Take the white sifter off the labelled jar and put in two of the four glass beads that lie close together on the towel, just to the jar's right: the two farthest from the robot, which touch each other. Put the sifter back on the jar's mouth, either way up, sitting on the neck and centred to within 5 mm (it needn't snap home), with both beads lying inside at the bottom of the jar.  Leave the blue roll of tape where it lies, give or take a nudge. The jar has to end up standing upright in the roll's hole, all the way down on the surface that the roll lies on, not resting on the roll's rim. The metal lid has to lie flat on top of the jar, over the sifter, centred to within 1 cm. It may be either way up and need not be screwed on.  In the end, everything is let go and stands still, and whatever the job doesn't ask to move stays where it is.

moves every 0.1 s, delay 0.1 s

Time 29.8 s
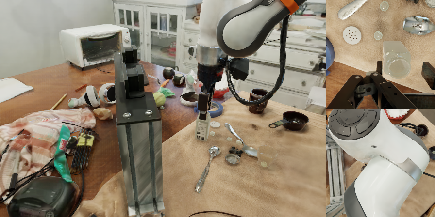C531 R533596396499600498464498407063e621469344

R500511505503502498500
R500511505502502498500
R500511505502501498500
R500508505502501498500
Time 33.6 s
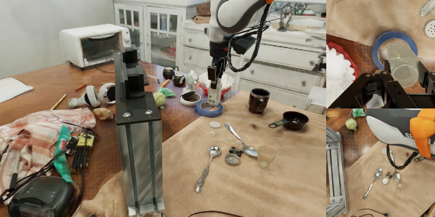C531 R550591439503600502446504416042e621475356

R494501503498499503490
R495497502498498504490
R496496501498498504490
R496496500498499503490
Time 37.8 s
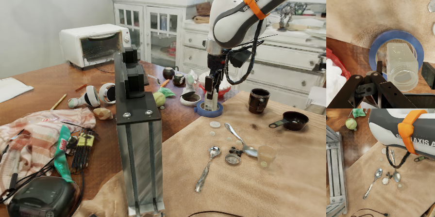C531 R549602440500600500447500415063e618479361

R498462497500503499500
R500450489499504499500
R499458464499505498500
R498472440499506498500
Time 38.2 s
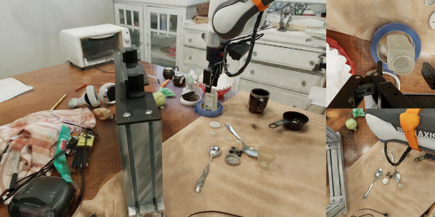C531 R547594441499600501445500416063e619477359

R497497422499506498471
R500517412499506497471
R502532415500506498474
R504540421501507498483
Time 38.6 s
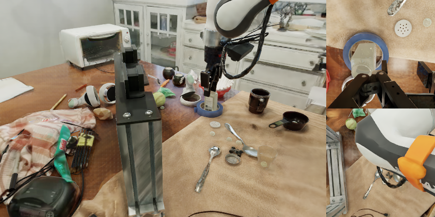C531 R542593422499600499441499419046e621472352

R507546439501505499492
R509549454502504499500
R511544474502503499500
R510540487502502499500
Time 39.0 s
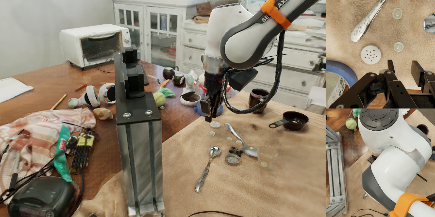C531 R541607404499600499438499422033e619472348

R508531495
R506524498
R505514500
R505507500
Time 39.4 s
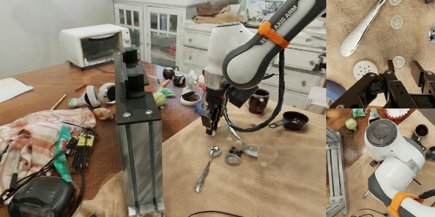C531 R542617401499600499437499422033e616475350

R505502500
R505499500
R505499500
R505499500
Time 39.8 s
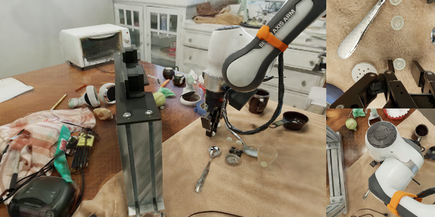C531 R542618401499600499437499422033e615476351

R505499500
R504499499
R503499498
R502498498
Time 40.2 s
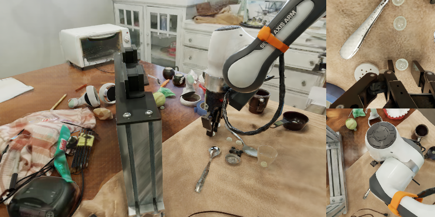C531 R543618402500600500437500423033e615476351

R501498498
R501497499
R501497500
R501497500
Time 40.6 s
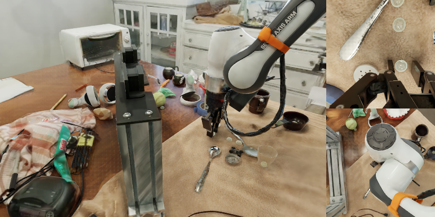C531 R543618402500600501437501423033e615475350

hold
hold
hold
hold
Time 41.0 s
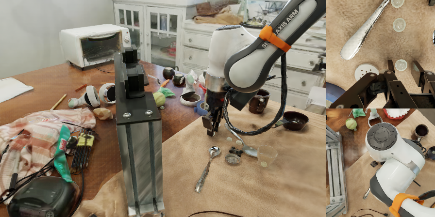C531 R543618402500600501437501423033e615475350

hold
R500505500
R499509501
R499511501
R498513502
R497512502500500500467
R497511503500500500467
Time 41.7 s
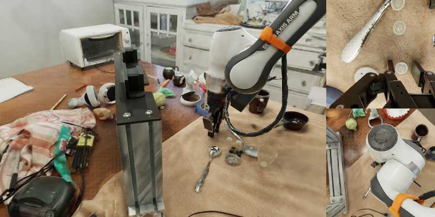C531 R544619401500600500437501423032e615475350

R496509503500500500470
R497509503500500500480
R497509504500500500483
R497510504500500500483
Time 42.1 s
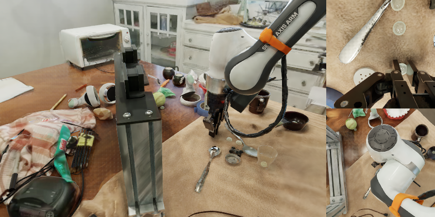C531 R544619401500600500437501423018e615475350

R497500503500500500483
R497490503
R498472505
R498454507
R502439515
R505430522
R509430536
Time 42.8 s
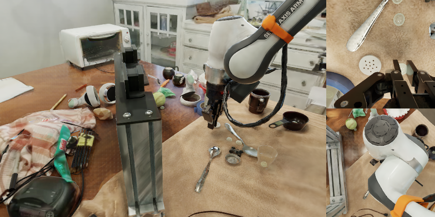C531 R542610404500600502436501423018e618472348

R511435547
R512448558
R511460565497498500490
R508477564497498500490
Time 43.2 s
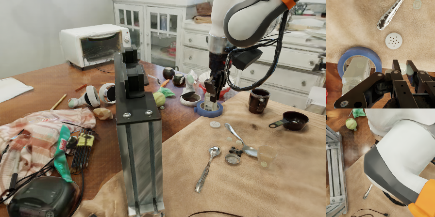C531 R546591419500600504435503424018e624469347

R505490561496498500490
R499505548496498500490
R496514538495498500490
R493519523495498501490
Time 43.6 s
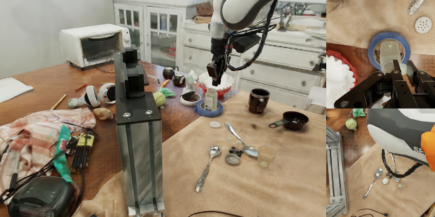C531 R550587436501600504435504424018e623472353

R492520514495498501490
R493513507496498501490
R493506503497498501490
R493500502497499502490
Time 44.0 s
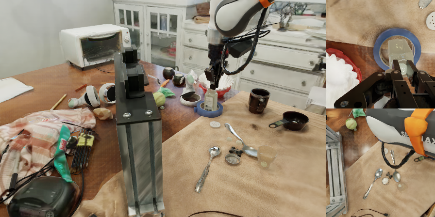C531 R549593440502600503436504424018e620476358

R494497502497499502490
R494497501497499502490
R494498501497499502490
R496499500497499501490
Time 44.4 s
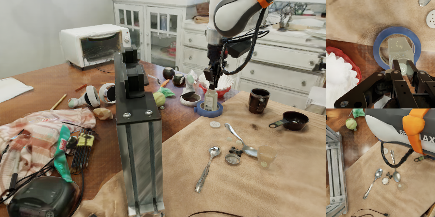C531 R548593441501600503436503424018e620477358

R498500500
hold
hold
hold
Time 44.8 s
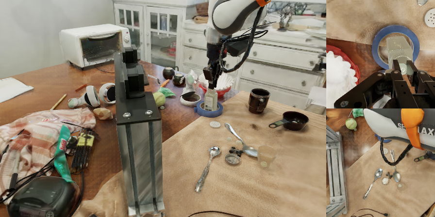C531 R548593441501600500436501423018e619477359

hold
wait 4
R502500499
R503500498
R503500498500500500516
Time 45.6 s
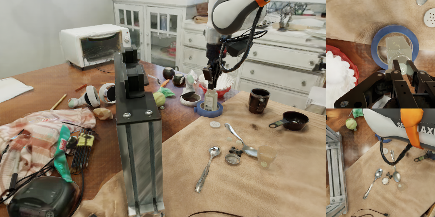C531 R548593441501600500436500423018e619478359

R503499497500500500516
R502499497500500500516
R502499497500500500508
R502492492500500500521
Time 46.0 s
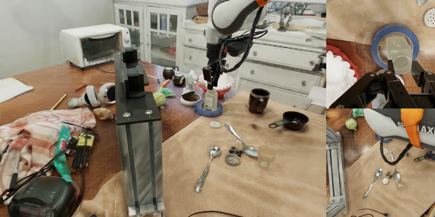C531 R548593441501600500436500423034e619477359

R502484487500500500521
R502484467500500500518
R502486449501500500509
R504500432
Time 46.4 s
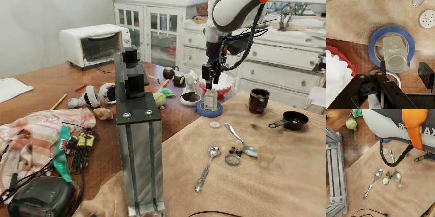C531 R547591438501600499437500422054e620476357

R505512424
R506534438
R508552455503501501500
R509559476503502501500
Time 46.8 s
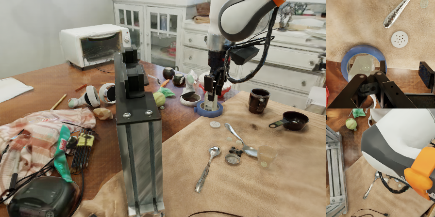C531 R546595419501600497438499422055e622472351

R509560490503502500500
R505550498503502500500
R501540502503501500500
R500529504504501500500
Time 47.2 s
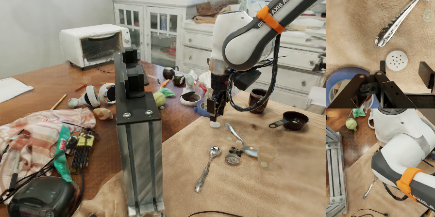C531 R549612414501600497437498422055e619474353

R499522505504501500500
R499513505504501500500
R500507505504501500500
R499503506504501500500
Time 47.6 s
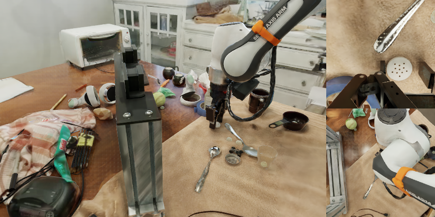C531 R549618413501600497437498422055e616477356

R499501506504501500500
R500501505504501500500
R500501505504501500500
R500502504503501500500
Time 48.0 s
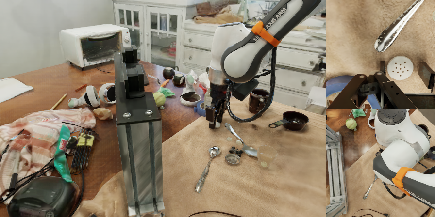C531 R548618414500600498437499422055e616477356

R500502501
R501502499
R501501498
R501500498
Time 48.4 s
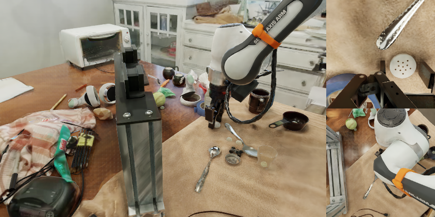C531 R548619415500600500436500423055e615478356

hold
hold
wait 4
R501499500500500500460
R501499500500500500460
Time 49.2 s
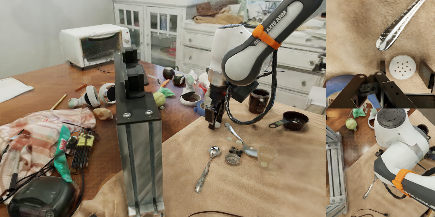C531 R548619415500600500436501423053e615478355

R501500500500500500460
R501500500500500500460
R501490500500500500462
R501481500499500500462
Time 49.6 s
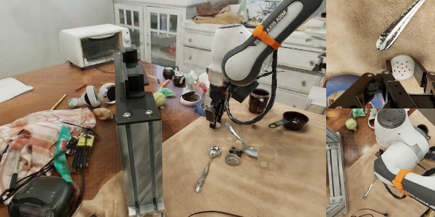C531 R548619415500600500436501423039e616477355

R501461499499500499462
R502444498
R503429502497500498490
R502421507497500498490
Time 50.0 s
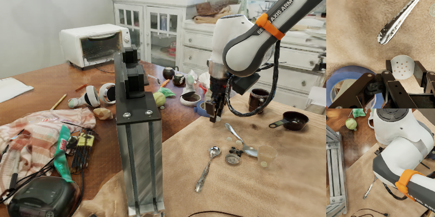C531 R548610415500600501436501423039e619474353

R501430526496500498490
R501443543495499498490
R501468556495499498490
R499488562495498498490
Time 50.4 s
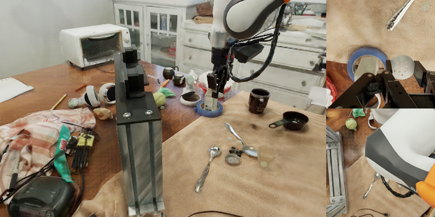C531 R549589423502600501435502424039e624470349

R495507554495498499490
R491518545494498499490
R490524530494498499490
R490525519495498500490
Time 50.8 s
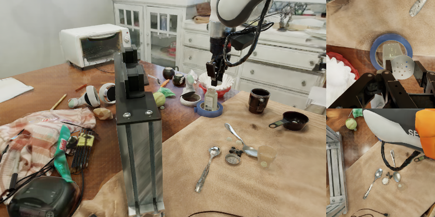C531 R550587437504600500435502424039e622474355

R490518510495498501490
R492510506496498501490
R492504504496498502490
R493501503496499502490
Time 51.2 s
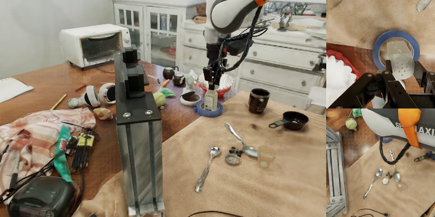C531 R549593440505600499436502424039e619478359

R494501503496499502490
R495502502496499502490
R496503502497499501490
R497503501
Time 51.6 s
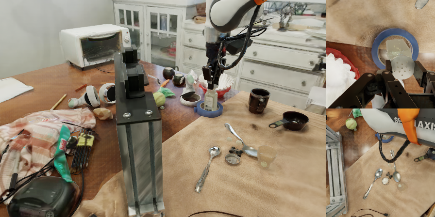C531 R548592441504600497436500423039e618479360

R497502500
R498501499
hold
hold
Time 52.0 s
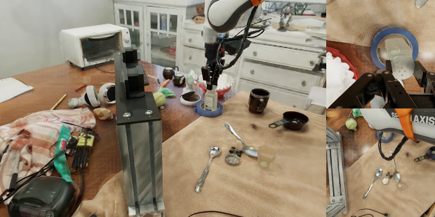C531 R547593441504600496436499423039e618480361

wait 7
R501502499
R501505499
R501508498
R501510498
R501510499
R500509500
R499507501501500500518
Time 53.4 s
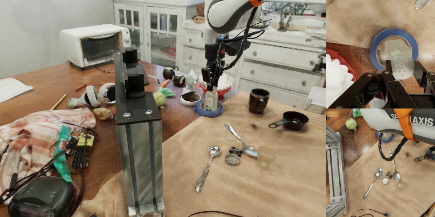C531 R548594441504600495436499423039e618480361

R499505501501500501518
R499503501501500501518
R499502502501500501511
R499501501
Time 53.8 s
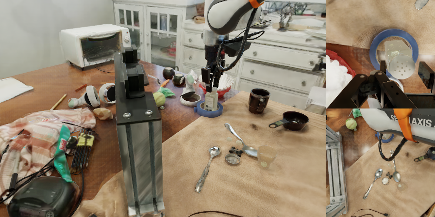C531 R548595440504600495436499423055e618480361

R499501501
R499501501
R499501501
R499501501
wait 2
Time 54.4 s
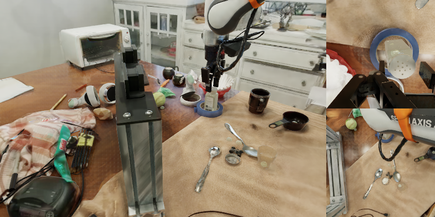C531 R548595441504600495436499423057e618480361

hold
hold
hold
hold
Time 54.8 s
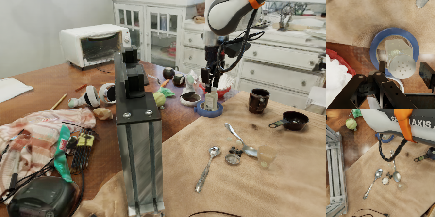C531 R548595441504600496436499423057e618480361

R500489499500504500500
R500478499500508500500
R501473480501516500500
R502470461501522500500
R505479436501527499500
R506489419501529499500
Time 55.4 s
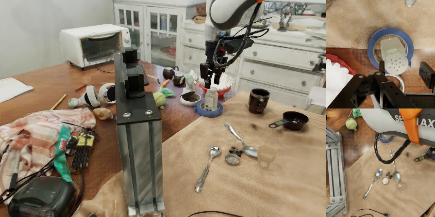C531 R547590437502600496426499433057e620477358

R508501411502530499500
R511509409502530499500
R513513410502531500500
R514514412503531500500
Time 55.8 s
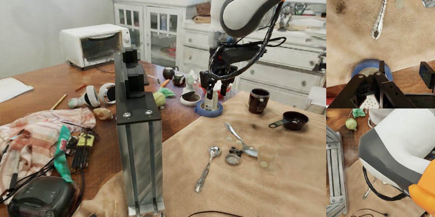C531 R546591413502600496410500456057e624469346

R513514414503531500500
R513513415503531500500
R512516419503531500500
R512520423504532500500
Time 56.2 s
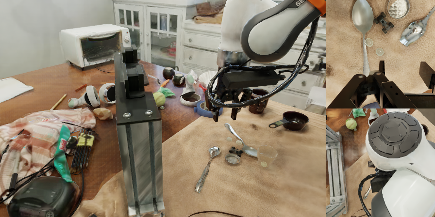C531 R548598388501600497401500485057e629464337

R511528441504524500500
R509536457503516500500
R507533477502509499500
R504530491502505499500
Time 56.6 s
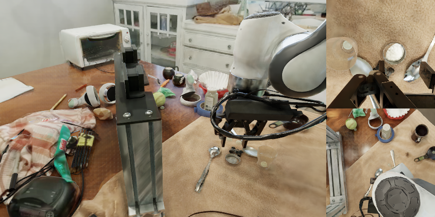C531 R551607369500600499400500508057e629463333

R500520499501503499500
R498512502
R497505502
R497501503
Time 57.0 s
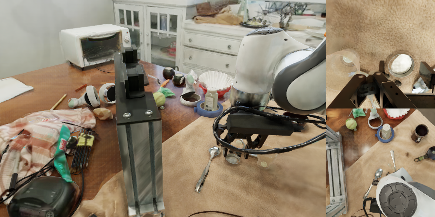C531 R552613367500600499400500510057e626464334

R497499503
R497499503
R497499503
R497499502
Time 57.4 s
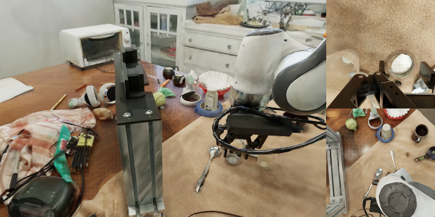C531 R552614368500600499401500511057e626464334

R498500501
hold
hold
hold
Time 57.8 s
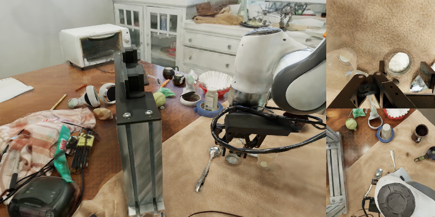C531 R551613368500600500401500511057e625464334

hold
hold
hold
hold
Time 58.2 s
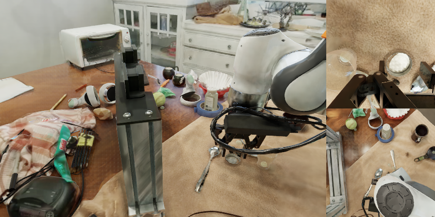C531 R551614368500600500401500511057e625465334

hold
hold
R501502500500500500494
R501504499500500500494
R501507499
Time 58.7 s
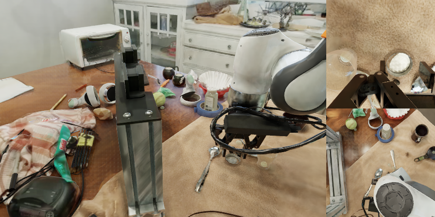C531 R552614368501600500401501511052e625465334

R500509499
R500510500
R498510501
R497510501
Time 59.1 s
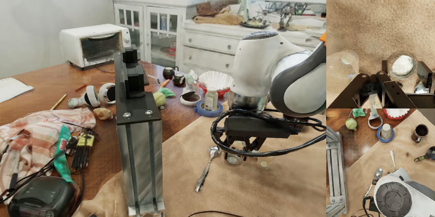C531 R553616368502600499401502511050e624465335

R496510502
R496508502
R496506502
R497506501
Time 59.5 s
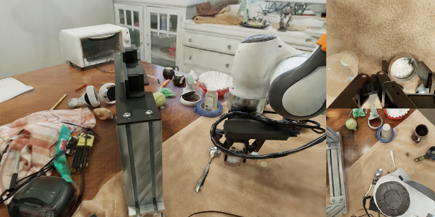C531 R552617368502600499401502511050e623466336

R497506501
R498506501
R500505500
R501503500
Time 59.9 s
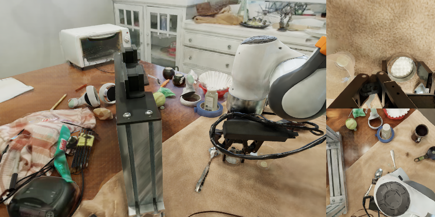C531 R552618368501600500401501511050e622466336

hold
R499496500
R499495500
R499495500
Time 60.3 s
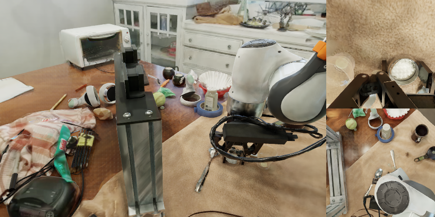C531 R552619368501600500401501511050e621467337

R500496500
R500496499
R501496499
R501497499
R502498499
R503499499
R503500498
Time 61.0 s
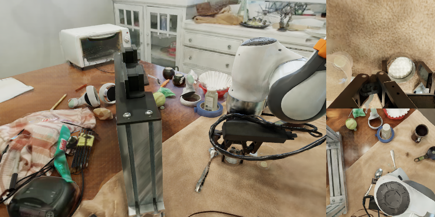C531 R551618368500600500401500511050e621467336

R503500498
R503500498
R503500499
R502500499
hold
